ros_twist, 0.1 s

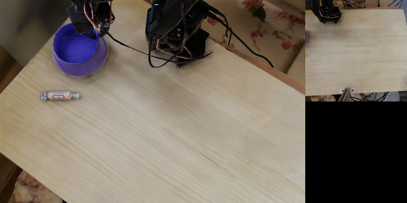R 62 -118 51, -3 0 -100, 85 -52 -2, 9. Camera 252 123 593, -23 -16 -96, -56 83 0

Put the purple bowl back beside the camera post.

twist: {linear: {x: 0.156, y: 0.137, z: 0.014}, angular: {x: -0.02, y: -0.03, z: 1.46}}
gripper: {position: 0.000}
